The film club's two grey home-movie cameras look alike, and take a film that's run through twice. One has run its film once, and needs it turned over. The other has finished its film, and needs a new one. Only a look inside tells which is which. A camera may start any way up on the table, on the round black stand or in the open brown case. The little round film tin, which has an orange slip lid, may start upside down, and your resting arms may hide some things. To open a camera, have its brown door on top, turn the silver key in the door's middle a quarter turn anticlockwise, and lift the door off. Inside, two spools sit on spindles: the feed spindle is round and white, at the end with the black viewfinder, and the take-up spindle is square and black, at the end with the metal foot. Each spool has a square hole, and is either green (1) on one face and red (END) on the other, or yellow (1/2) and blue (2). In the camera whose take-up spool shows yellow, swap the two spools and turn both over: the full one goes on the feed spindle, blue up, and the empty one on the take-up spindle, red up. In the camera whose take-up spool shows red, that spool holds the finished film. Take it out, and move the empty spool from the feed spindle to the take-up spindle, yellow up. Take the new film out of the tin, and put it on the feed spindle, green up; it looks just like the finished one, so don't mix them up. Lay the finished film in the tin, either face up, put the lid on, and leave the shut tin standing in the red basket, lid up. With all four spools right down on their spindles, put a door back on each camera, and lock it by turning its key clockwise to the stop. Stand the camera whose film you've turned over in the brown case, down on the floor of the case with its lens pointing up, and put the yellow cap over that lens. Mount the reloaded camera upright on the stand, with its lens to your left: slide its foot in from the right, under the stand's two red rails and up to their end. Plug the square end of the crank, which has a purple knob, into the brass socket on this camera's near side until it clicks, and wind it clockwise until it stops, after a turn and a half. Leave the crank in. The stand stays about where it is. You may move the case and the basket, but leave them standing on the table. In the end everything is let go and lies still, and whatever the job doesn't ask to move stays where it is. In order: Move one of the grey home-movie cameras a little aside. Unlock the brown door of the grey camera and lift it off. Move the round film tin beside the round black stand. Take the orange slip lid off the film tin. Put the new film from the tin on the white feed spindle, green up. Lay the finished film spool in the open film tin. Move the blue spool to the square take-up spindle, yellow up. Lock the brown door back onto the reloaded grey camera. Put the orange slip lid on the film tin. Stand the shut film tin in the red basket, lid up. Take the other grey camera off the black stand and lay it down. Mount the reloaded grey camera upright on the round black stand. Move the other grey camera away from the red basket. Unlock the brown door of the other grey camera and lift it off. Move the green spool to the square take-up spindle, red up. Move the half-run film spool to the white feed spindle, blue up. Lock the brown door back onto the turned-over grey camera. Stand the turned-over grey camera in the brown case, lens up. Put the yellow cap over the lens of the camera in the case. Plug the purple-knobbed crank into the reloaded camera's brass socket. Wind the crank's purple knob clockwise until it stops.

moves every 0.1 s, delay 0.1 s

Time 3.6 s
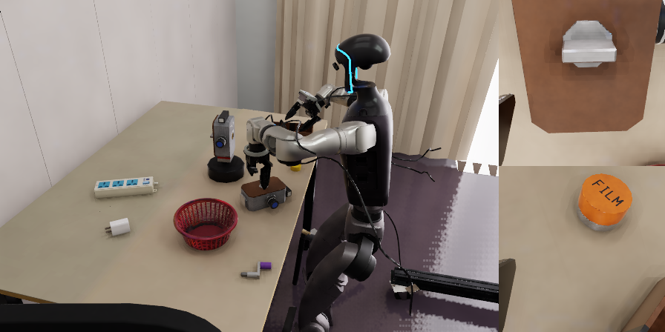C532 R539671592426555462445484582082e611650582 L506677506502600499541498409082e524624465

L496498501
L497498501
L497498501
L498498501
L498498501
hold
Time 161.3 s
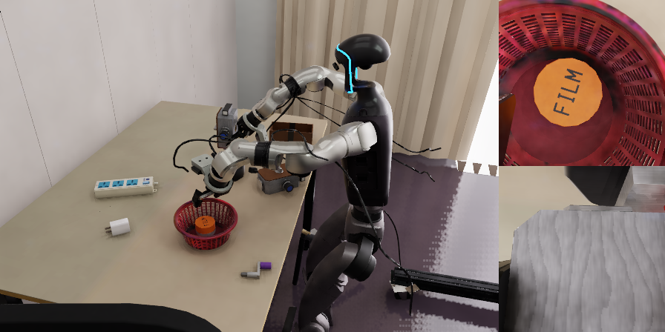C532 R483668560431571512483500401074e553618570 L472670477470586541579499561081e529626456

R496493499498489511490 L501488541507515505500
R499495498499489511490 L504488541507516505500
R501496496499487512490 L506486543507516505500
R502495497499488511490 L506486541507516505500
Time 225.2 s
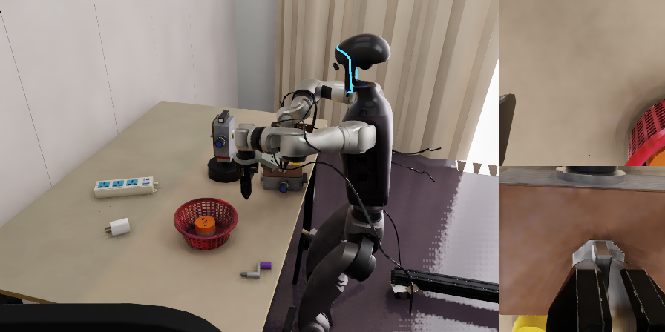C532 R527681531500600499400500495007e549624564 L499674491502600500492500400081e526620462

R500502501502455501493
R501501500501455501494
R500501500501455500493
R500501500501454500493
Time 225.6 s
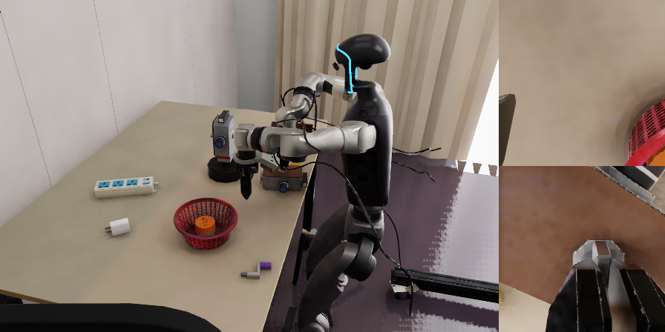C532 R527681531500600500413500451007e551621567 L499674491502600500492500400081e526620462

R500501500502454501493
R500501501501455501493
R500501501501455501494
R500501501501455500493
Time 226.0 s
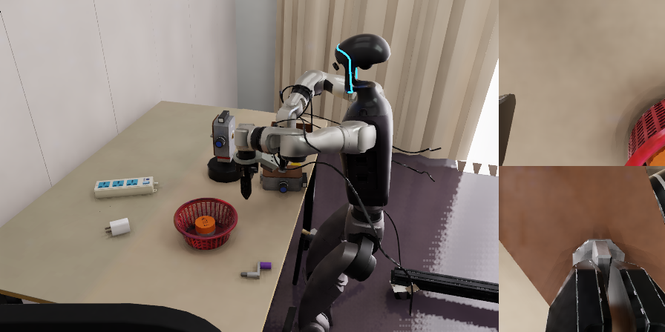C532 R526681531499600500458500409007e551620567 L499674491502600500492500400081e526620462

R500501501501456500493
R500499501501471500493
R500498501501487500493
R500492501
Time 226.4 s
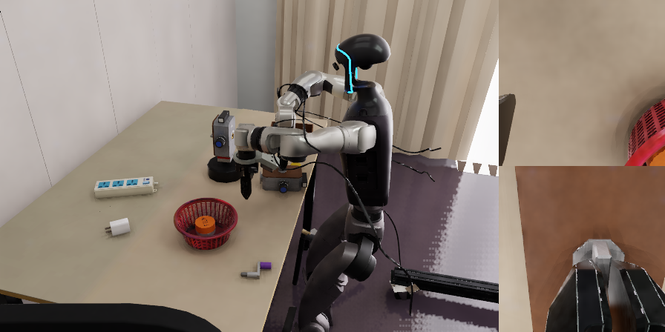C532 R526681531499600500495500400007e550620566 L499674491502600500492500400081e526620462

R500487500
R500489500
R502494498
R502498499
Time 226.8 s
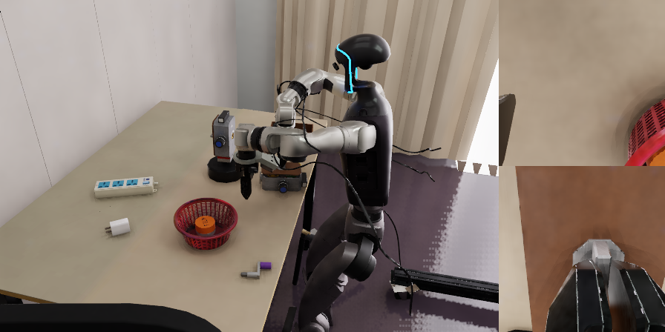C532 R525678532497600501495501400007e551618566 L499674491502600500492500400081e526620462

R501498499
R501498499
R501498499
R501498499
hold
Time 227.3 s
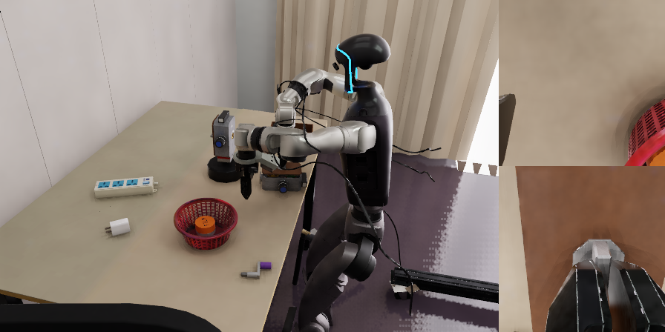C532 R526678531498600500494500400007e551618566 L499674491502600500492500400081e526620462

hold
hold
hold
R500498515500503500493
R501496530500505499493
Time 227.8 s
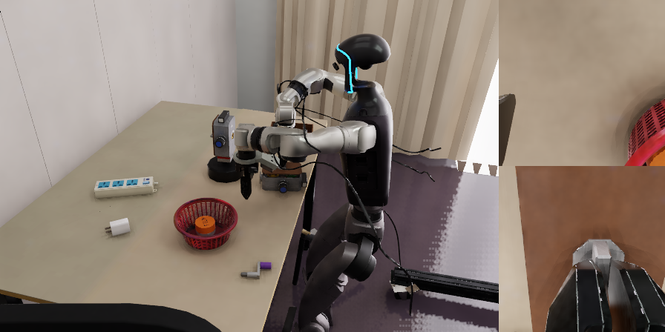C532 R526677532498600500493500400007e552617568 L499674491502600500492500400081e526620462

R502495540500507499493
R504499526500504498493
R502502527499506498493
R499504531499508498493
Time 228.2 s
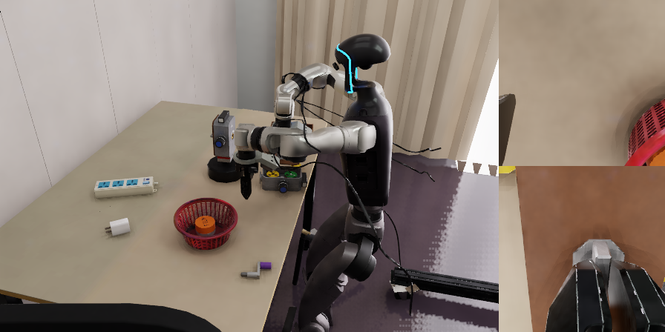C532 R526675543499600499486499401007e556616574 L499674491502600500492500400081e526620462

R496504542500511498493
R497504528500507498493
R492509527501510498493
R487514528500514498494
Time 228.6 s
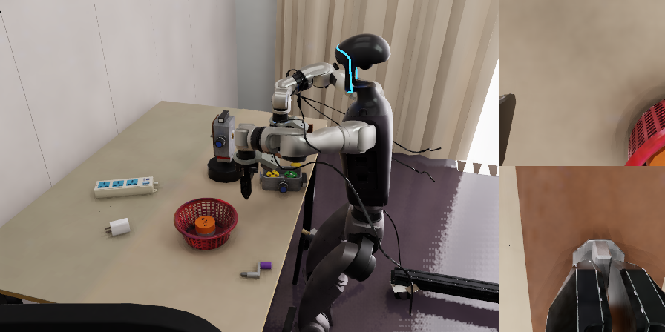C532 R524676554500600499475499403007e558617576 L499674491502600500492500400081e526620462

R486514528501514499493
R483517516501513499493
R481520504502511499493e486520486
R481521500502511499493
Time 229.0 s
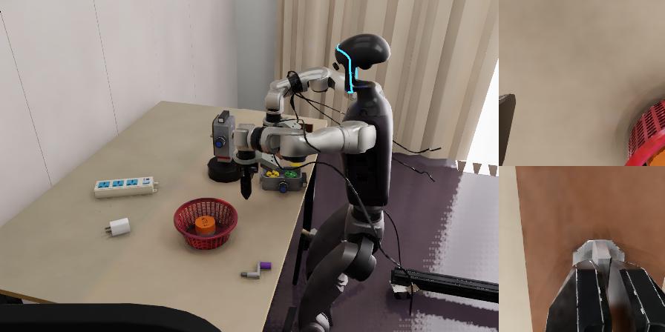C532 R518682559501600499459499409007e556622574 L499674491502600500492500400081e526620462

R483516501502510500493
R488510503502507500493
R495511503502504500493
R500511504
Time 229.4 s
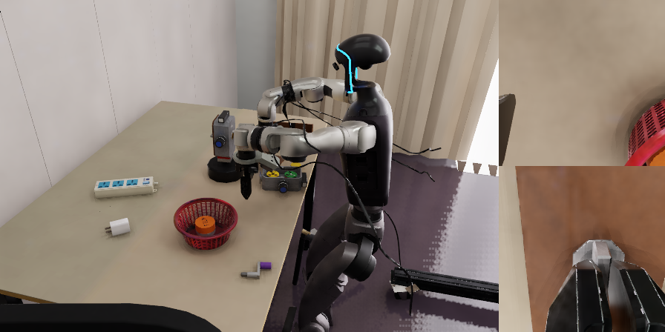C532 R513685559501600500451500413007e552627569 L499674491502600500492500400081e526620462

R501513503
R501512503
R501511503
R502511503
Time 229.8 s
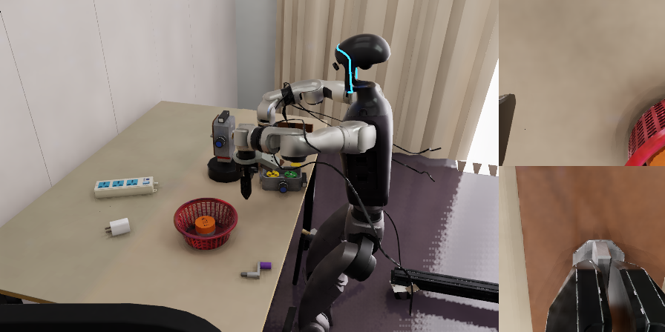C532 R513688559500600500451500413007e552629568 L499674491502600500492500400081e526620462

R502511502
R502511502
R501508503
R502505503
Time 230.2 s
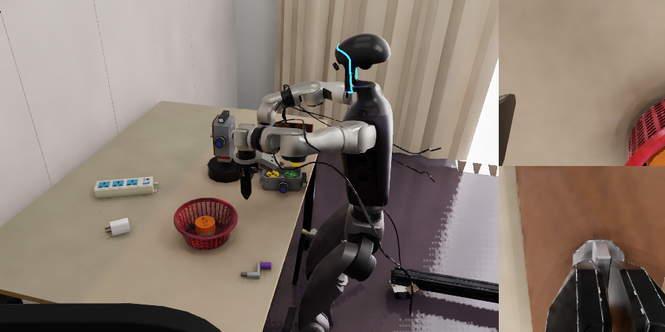C532 R513691559500600499450500413007e551630568 L499674491502600500492500400081e526620462

R502504503
R503504502
R502504503
R502504502
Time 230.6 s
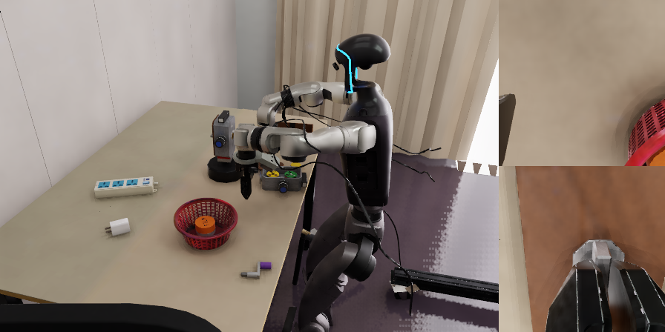C532 R513691559501600500451500413007e551630568 L499674491502600500492500400081e526620462

R502503503
R501502501
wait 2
R501501500500499499540
R501501500500499499540
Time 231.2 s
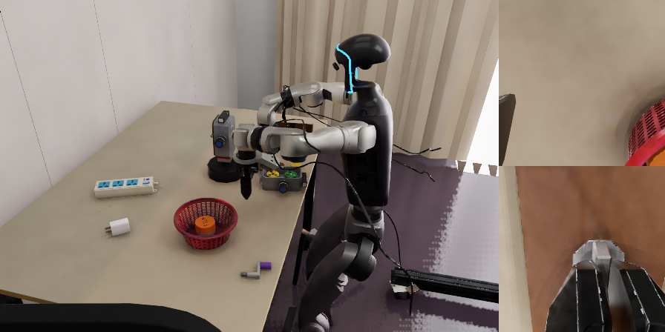C532 R513692560501600501451501413015e551630568 L499674491502600500492500400081e526620462

R500500500500500500540
R500500500500500500525
R500500500500500500512
hold
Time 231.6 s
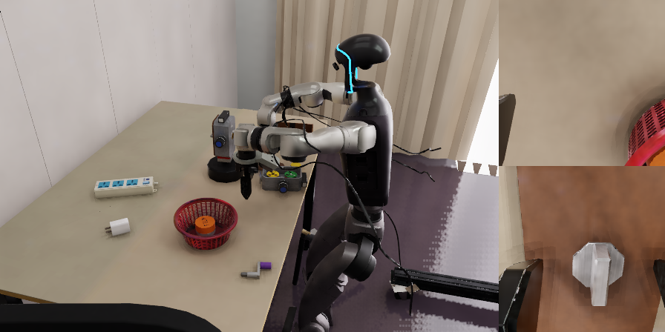C532 R514692560501600501451501413059e551630567 L499674491502600500492500400081e526620462

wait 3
R500497500
R500494500
R501479497500499500500
R502465493499498501500
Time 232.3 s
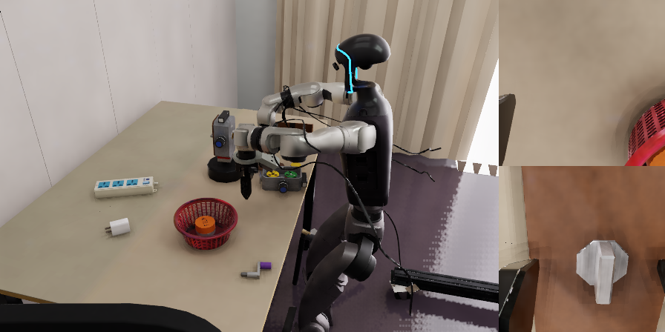C532 R514691560502600502452502413059e552629568 L499674491502600500492500400081e526620462

R508456476498491502500
R515456460498485501500
R519467452498482501500
R519478455498483500500
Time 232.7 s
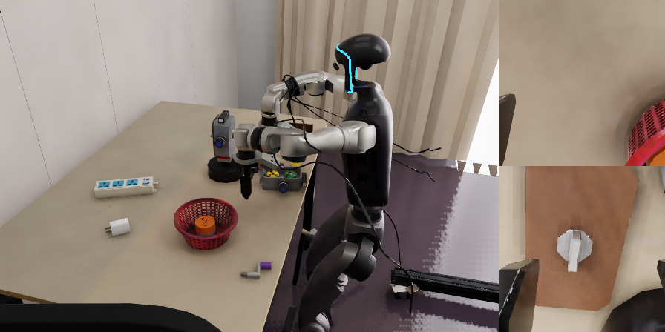C532 R518676551500600502465502406059e554620571 L499674491502600500492500400081e526620462

R517485463498486500500
R510488473498490501500
R509494476498492501500
R507498479499492501500
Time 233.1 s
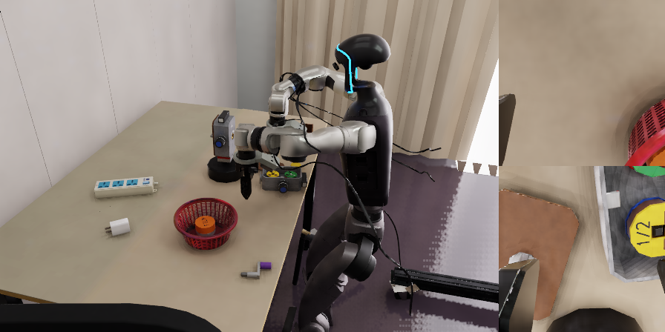C532 R522673542500600501477501403059e554617570 L499674491502600500492500400081e526620462

R507500479499492501500e496492492
R505499483499493502500e497492492
R504500488500495501500
R504501489499496500500
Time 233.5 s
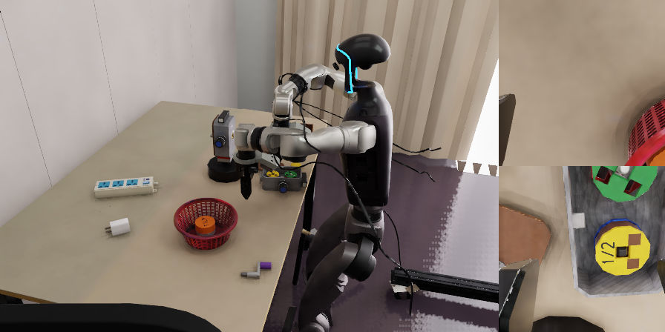C532 R525673536500600501486501401059e552615568 L499674491502600500492500400081e526620462

R503500490499497501500
R502499490499497501500
R502499490500496501500
R501499491500496502500
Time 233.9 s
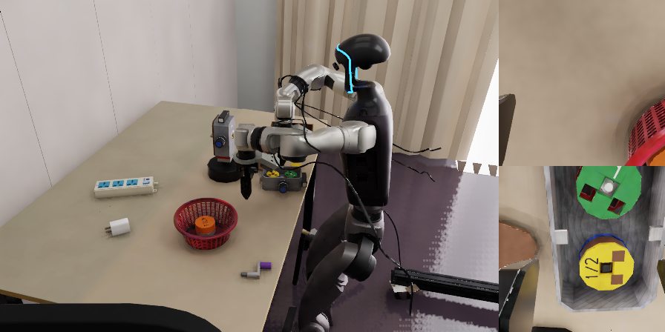C532 R526674533501600501490501401059e552615567 L499674491502600500492500400081e526620462

R500498494
R500497496
R499497496
R498497497
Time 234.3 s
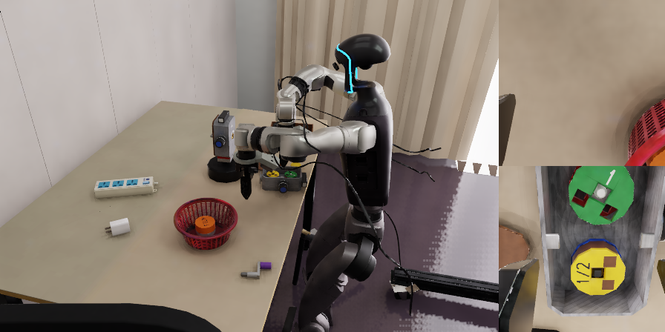C532 R527675532500600501492501400059e551615566 L499674491502600500492500400081e526620462

R498497497
R498497497
R498497498
R499498498
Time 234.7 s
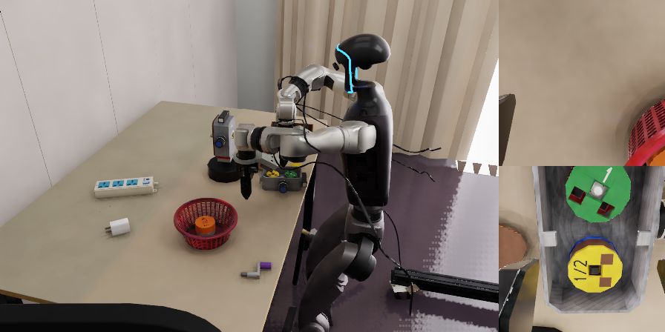C532 R526674532499600501492501400059e551615566 L499674491502600500492500400081e526620462

hold
hold
hold
hold
R511508500499497500486
